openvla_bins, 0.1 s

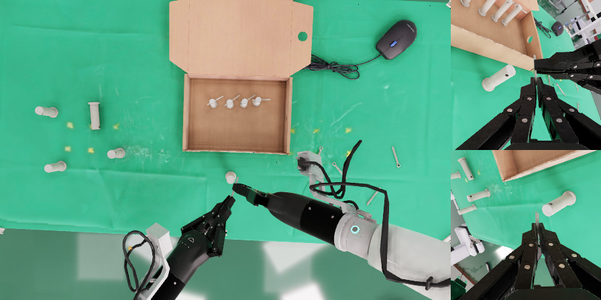R 28 80 766, -66 -20 72, 68 24 69, 3. L 8 110 770, 59 -74 33, 67 22 -71, 3. Camera 871, -1 4 -100

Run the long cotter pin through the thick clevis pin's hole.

128 129 128 128 128 128 0 129 129 128 128 128 128 0
